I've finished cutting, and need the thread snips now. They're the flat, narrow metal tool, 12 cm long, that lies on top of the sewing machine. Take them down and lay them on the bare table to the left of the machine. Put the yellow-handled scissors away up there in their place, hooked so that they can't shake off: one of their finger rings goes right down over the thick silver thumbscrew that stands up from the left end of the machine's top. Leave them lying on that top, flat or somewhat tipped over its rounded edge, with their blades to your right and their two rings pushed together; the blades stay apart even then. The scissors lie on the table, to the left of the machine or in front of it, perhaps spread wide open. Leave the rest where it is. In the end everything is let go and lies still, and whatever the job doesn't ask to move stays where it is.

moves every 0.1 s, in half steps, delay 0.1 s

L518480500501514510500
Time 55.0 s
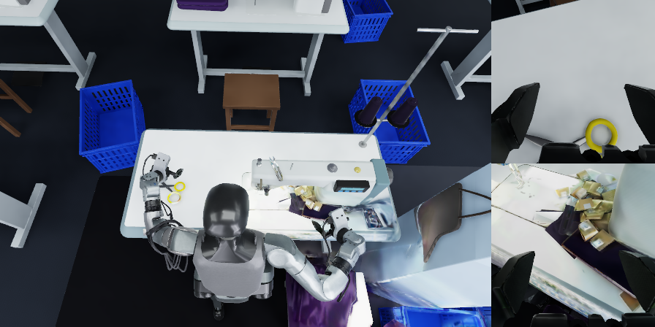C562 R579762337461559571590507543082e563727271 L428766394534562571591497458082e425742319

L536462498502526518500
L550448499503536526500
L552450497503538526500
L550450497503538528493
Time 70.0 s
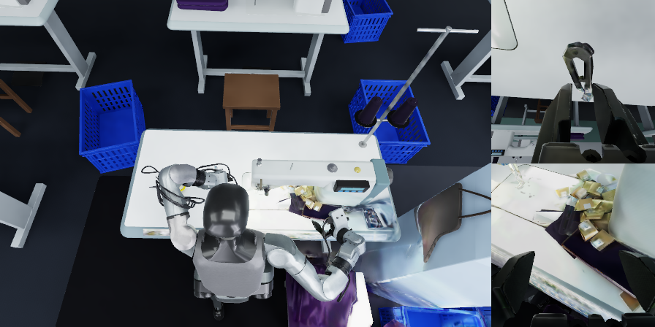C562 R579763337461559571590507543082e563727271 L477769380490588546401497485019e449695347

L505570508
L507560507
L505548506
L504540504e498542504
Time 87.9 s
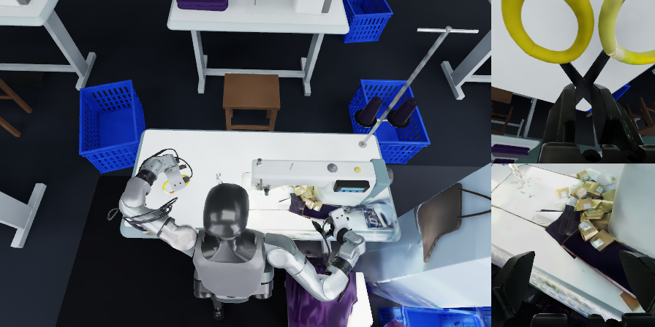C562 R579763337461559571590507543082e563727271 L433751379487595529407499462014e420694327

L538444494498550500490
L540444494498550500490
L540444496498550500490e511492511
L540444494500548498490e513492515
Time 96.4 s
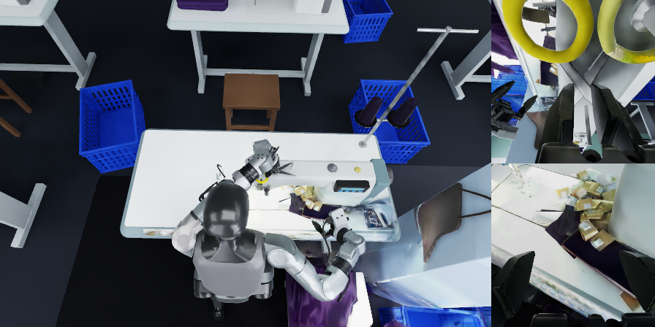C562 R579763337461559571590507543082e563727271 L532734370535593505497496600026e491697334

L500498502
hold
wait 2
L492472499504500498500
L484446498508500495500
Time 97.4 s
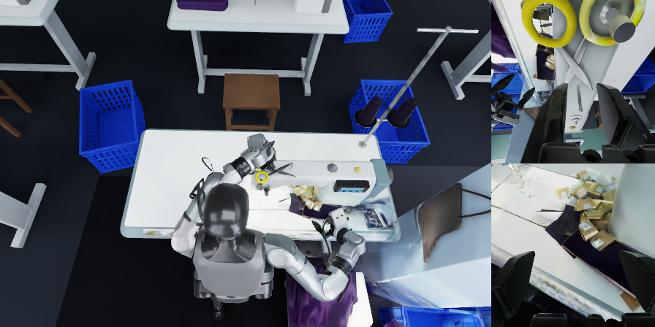C562 R579763337461559571590507543082e563727271 L525719372538592512495489599030e481683334

L446492483
L450502477496508502508
L448500483496506500508
L443496488498504498505
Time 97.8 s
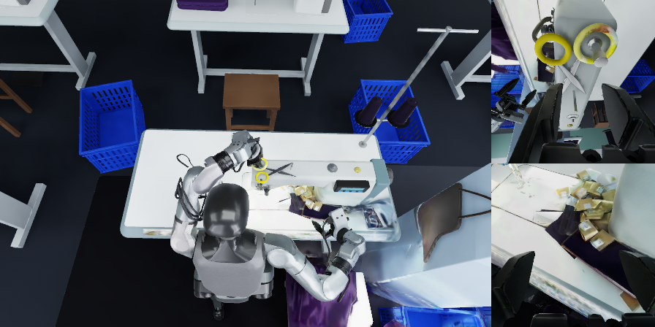C562 R579763337461559571590507543082e563727271 L513717372538592512494489599041e469676335

L468502485
L477500486498506500508e475486488
L477498490500504500508e479488488
L473496493498502500505
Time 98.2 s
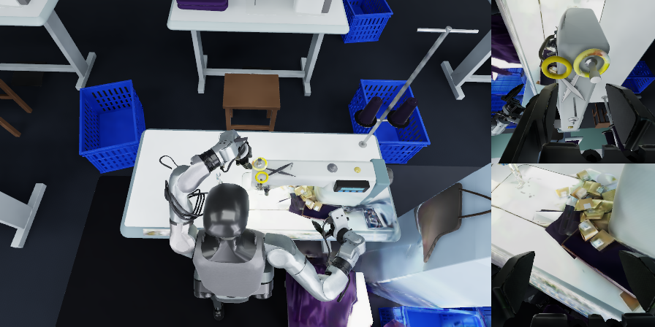C562 R579763337461559571590507543082e563727271 L506716371537592512495489599049e461673334

L477500490
L485498491
L487498493
L489498493
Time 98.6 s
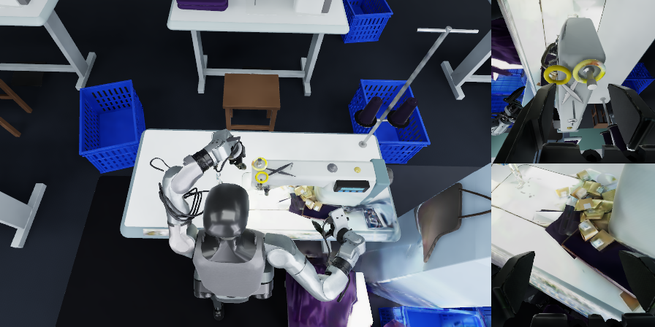C562 R579763337461559571590507543082e563727271 L501717371537592511495490599050e457672333

L489496493
L489498493
L493498495
L499498494
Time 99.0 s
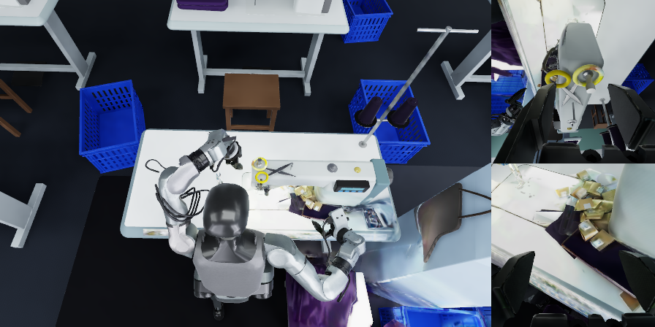C562 R579763337461559571590507543082e563727271 L498716371537592511494490599050e455672332

L505498493
L507496493
L508496495
L506498495
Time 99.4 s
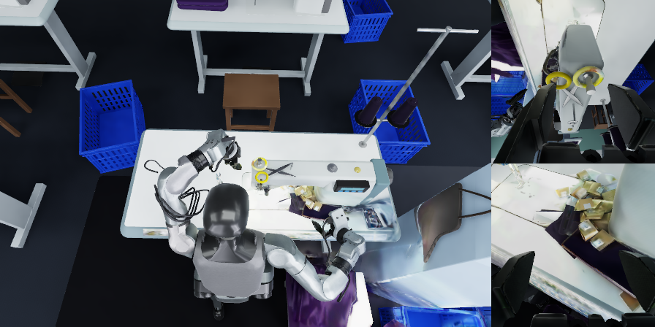C562 R579763337461559571590507543082e563727271 L498716370537592511495490599050e454672332

L504498498
hold
hold
hold
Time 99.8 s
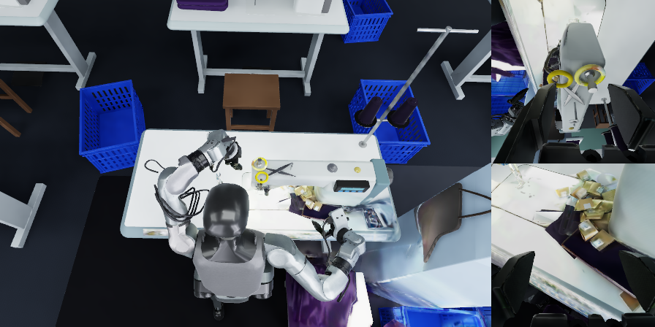C562 R579763337461559571590507543082e563727271 L499716370537592511496490599050e454672332

hold
hold
hold
hold
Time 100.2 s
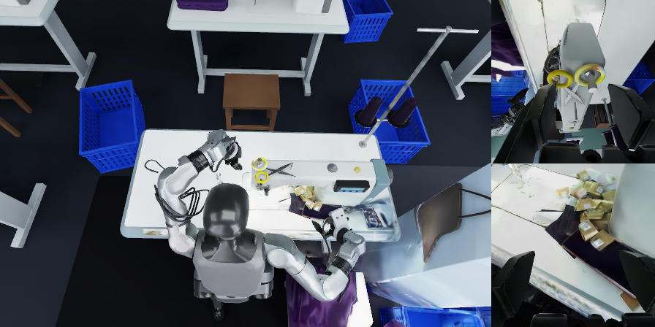C562 R579763337461559571590507543082e563727271 L499716370537592511496490599050e454672332

hold
hold
hold
hold
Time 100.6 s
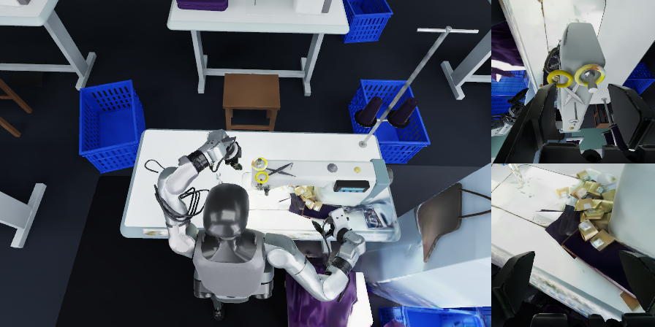C562 R579763337461559571590507543082e563727271 L499716370537592511496490599050e454672332

hold
hold
